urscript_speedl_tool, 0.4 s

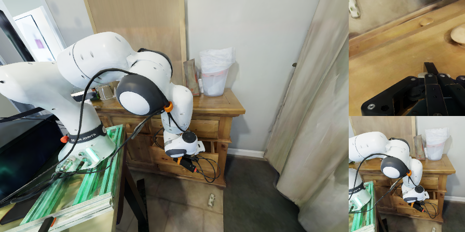R 47 654 566, 3 91 41, -82 -21 53, 0. Camera 299, -5 46 89, 99 10 0

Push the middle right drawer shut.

speedl(in_tool([-0.096, 0.035, 0.048, -0.02, -0.04, 0.01]), a=5)
rq_move(254)
